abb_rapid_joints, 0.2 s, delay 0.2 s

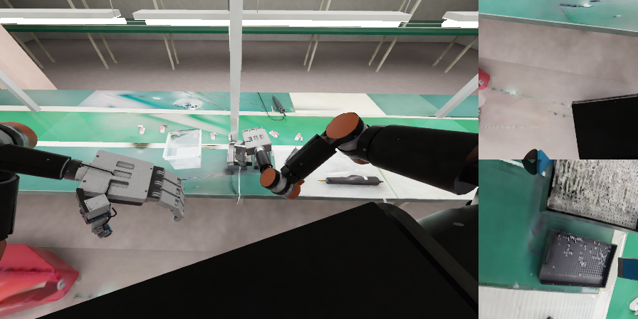R joints -29 91 134 72 -5 -94 -49, 618 -216 101, -7 -6 -100, -73 68 1, 111, tips -99 -38 149, -152 -186 136, -122 -200 135, -71 -183 139. L joints -144 -77 -63 96 -87 -97 -143, 367 204 269, 6 50 -86, 40 -81 -44, 135, tips -104 39 146, -151 196 132, -122 214 131, -90 226 131. Torso joints 511. Base. Head -17 49. Camera 128 -19 696, 62 -19 -76, -30 -95 0
T_ROB_R: MoveAbsJ [-29.2,91.1,134.2,71.7,-5.4,-93.8,-48.8], vmax, fine, tool0;
T_ROB_R: g_MoveTo 111.3;
T_ROB_R: Set_thumb [-99.3,-38.2,148.6];
T_ROB_R: Set_index [-152.5,-185.7,136.4];
T_ROB_R: Set_middle [-121.5,-200.4,135.0];
T_ROB_R: Set_ring [-70.7,-183.1,139.3];
T_ROB_L: MoveAbsJ [-143.9,-77.1,-63.3,96.1,-86.6,-96.6,-142.6], vmax, fine, tool0;
T_ROB_L: g_MoveTo 134.6;
T_ROB_L: Set_thumb [-103.5,38.9,146.4];
T_ROB_L: Set_index [-151.3,196.3,132.3];
T_ROB_L: Set_middle [-122.1,213.8,130.9];
T_ROB_L: Set_ring [-89.7,226.0,131.1];
Set_torso [511.1];
Set_base [0.0,0.0,0.0];
Set_head [-17.1,48.7];

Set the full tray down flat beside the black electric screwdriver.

T_ROB_R: MoveAbsJ [-27.1,86.1,132.7,79.8,-7.1,-97.1,-47.1], vmax, fine, tool0;
T_ROB_R: g_MoveTo 107.2;
T_ROB_R: Set_thumb [-99.2,-37.9,148.7];
T_ROB_R: Set_index [-152.7,-186.1,136.3];
T_ROB_R: Set_middle [-121.8,-200.8,134.8];
T_ROB_R: Set_ring [-70.6,-182.9,139.3];
T_ROB_L: g_MoveTo 136.1;
T_ROB_L: Set_thumb [-103.4,39.3,146.3];
T_ROB_L: Set_index [-151.2,196.2,132.4];
T_ROB_L: Set_middle [-121.5,213.0,131.4];
Set_head [-17.0,48.6];
